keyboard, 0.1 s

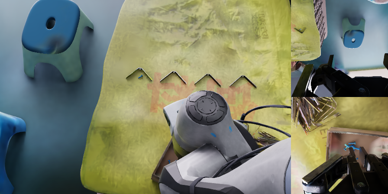R 100 897 245, 0 100 0, -36 0 -93, 16. L -337 556 304, 4 88 48, -100 1 8, 88. Camera 950, 0 90 43, 100 0 0

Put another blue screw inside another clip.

R> f3
